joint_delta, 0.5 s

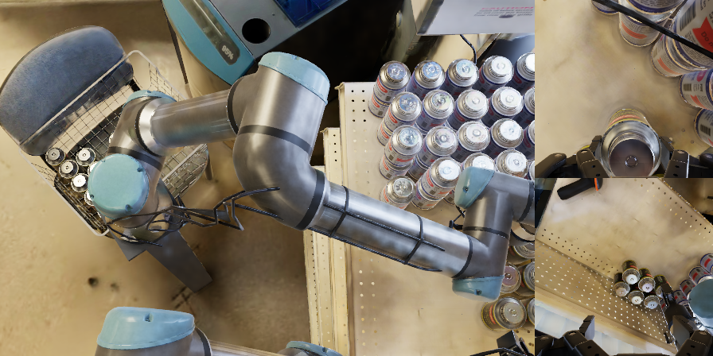R joints 45 -126 112 -94 -70 -41, 373 -358 398, 46 4 -89, 0 100 5, 87. L joints 40 -46 67 -110 -90 22, 588 -194 71, 0 0 -100, 95 31 0, 66. Camera 57 -122 1312, 16 24 -96, 82 -57 0

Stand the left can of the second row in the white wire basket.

R500500500500500500501 L497447485568500497483
